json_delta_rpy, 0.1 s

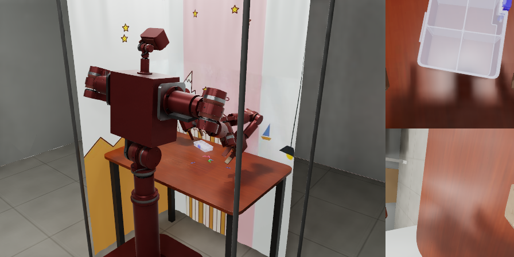R 320 -248 111, -79 19 -58, 61 16 -77, 74. L 577 155 55, 1 -50 -87, -98 15 -10, 74. Camera -1024 -1142 861, 72 60 -34, 64 -77 0

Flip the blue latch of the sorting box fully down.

{"right": {"position": {"x": -0.2, "y": -0.6, "z": -1.3}}}
